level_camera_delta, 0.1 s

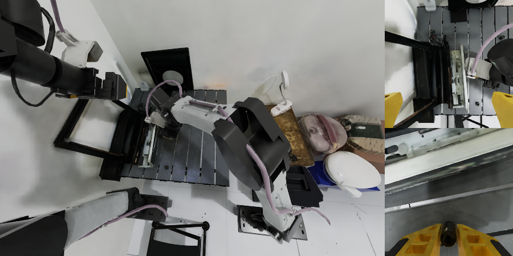R -140 544 271, -33 94 9, 29 1 96, 15. L -259 263 260, 3 89 46, 100 1 -8, 94. Camera 580, -6 88 47, 100 7 0

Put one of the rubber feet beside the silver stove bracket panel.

R496507500500498501493 L500500500
